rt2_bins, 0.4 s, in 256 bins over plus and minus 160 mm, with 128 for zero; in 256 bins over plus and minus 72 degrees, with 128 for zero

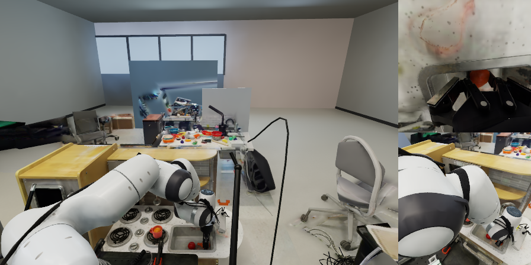R 571 -304 -45, -1 0 -100, -100 3 1, 44. Camera -281 -329 884, 95 7 -30, 8 -100 0

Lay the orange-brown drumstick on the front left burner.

0 128 128 133 128 128 128 244
